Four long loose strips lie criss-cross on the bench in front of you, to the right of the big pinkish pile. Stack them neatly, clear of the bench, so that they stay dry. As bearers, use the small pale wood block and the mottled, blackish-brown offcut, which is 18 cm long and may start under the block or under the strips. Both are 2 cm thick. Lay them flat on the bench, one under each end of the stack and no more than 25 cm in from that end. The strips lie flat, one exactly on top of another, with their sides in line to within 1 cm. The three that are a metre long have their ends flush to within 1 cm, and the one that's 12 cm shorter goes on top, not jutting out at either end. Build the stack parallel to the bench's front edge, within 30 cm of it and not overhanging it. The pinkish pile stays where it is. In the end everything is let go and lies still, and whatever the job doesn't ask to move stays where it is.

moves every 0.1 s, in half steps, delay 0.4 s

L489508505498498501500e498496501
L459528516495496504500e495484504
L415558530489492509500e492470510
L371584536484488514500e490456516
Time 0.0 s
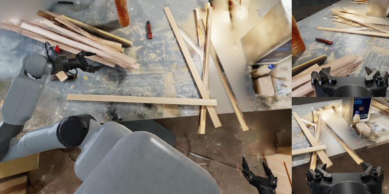C575 R626684223520559578597499476090e537650110 L438683352568558546555501417089e360649236

L335604533482484519500e488448521
L309616518478482525500e489442525
L293616499476484529500e490442531
L288606482476486529500e493446534
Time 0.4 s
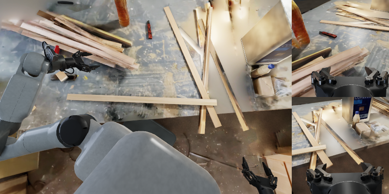C575 R626684223520559578597499476090e537650110 L427690356564563545558500418089e359645238

L296590465476486529500e495452533
L318568457478488525500e497458528
L359546460482492519500e498470525
L413526471489496514500e500482515
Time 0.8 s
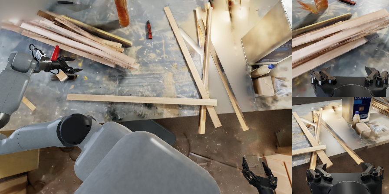C575 R626684223520559578597499476090e537650110 L390712358547579540565500424089e357635243

L464510488496498506500e501492506
L492504497
hold
hold
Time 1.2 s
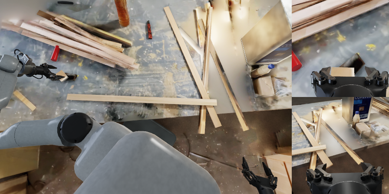C575 R626684223520559578597499476090e537650110 L357724351531590531570501429089e356627248

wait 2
L500510500
L498516501500502500500
L500520500e498532501
L498516501e499536498
L501514502
